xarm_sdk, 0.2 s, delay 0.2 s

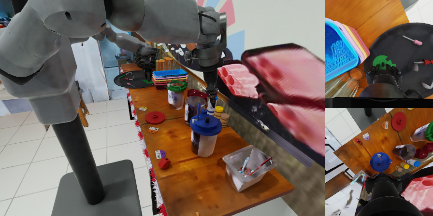R 627 -301 249, 26 -1 -96, 52 85 13, 0. L 555 605 30, 10 13 -99, -86 51 -2, 31. Camera 266 -771 590, 25 81 -53, 96 -29 -1
right.set_servo_cartesian([626.6, -300.7, 248.9, 172.2, 13.2, 146.8])
right.set_gripper_position(0)
left.set_servo_cartesian([555.3, 604.9, 30.2, -179.1, 9.4, -120.7])
left.set_gripper_position(299)

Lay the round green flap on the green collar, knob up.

right.set_servo_cartesian([626.7, -300.7, 248.8, 172.2, 13.2, 146.8])
left.set_servo_cartesian([554.6, 608.1, 22.7, -179.5, 9.5, -121.2])
left.set_gripper_position(0)
